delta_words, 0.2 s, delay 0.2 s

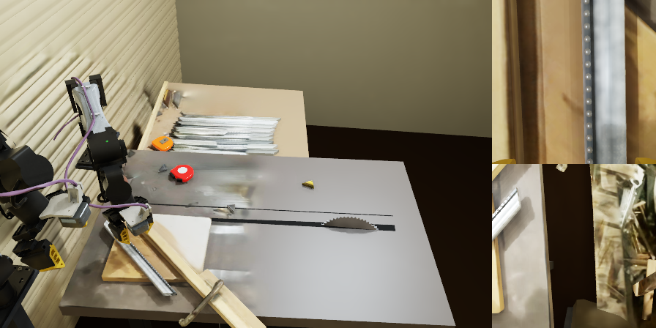R -336 652 553, 48 87 -6, -12 0 -99, 93. L -286 875 765, 25 93 -27, -75 1 -66, 44. Camera 958, 0 64 77, 100 0 0

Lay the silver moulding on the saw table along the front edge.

R right 0 L left 7 down 18 near 13 tipaway 3 ccw 1 tipleft 3 close 1
